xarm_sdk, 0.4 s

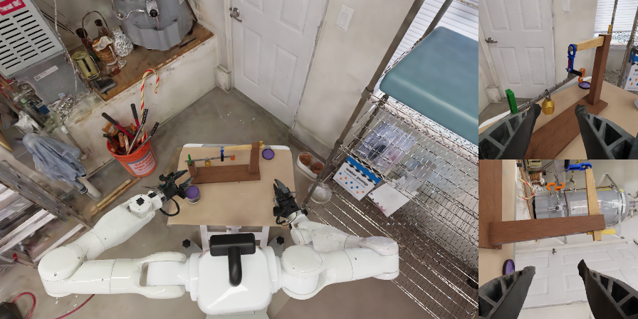R 414 -204 170, 92 40 -1, 4 -7 100, 46. L 424 194 240, 72 -62 -30, -65 -76 0, 43. Camera -99 3 1283, 50 -3 -86, -3 -100 2
right.set_servo_cartesian([414.5, -204.1, 170.0, 90.4, -4.4, 113.4])
right.set_gripper_position(457)
left.set_servo_cartesian([424.3, 194.1, 240.2, 179.7, -72.3, -40.5])
left.set_gripper_position(430)

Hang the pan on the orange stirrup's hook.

right.set_servo_cartesian([389.6, -243.6, 153.9, 90.5, -7.7, 107.1])
right.set_gripper_position(450)
left.set_gripper_position(440)
